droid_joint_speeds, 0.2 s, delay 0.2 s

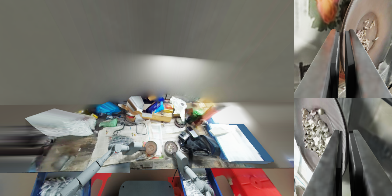R joints 94 -90 -90 -72 42 17 38, 427 -235 26, 70 21 -68, -66 -19 -73, 4. L joints -105 -95 121 -71 -39 43 -23, 467 23 28, 20 -71 -68, 18 -66 73, 4. Base. Camera 168 0 971, 70 0 -71, 0 -100 0

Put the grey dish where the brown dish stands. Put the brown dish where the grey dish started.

[-0.24, -0.05, 0.19, -0.54, -0.09, 0.37, 0.08, 1.00, 0.04, 0.02, 0.01, -0.20, 0.10, 0.12, -0.14, 1.00, 0.000, 0.000, 0.00]
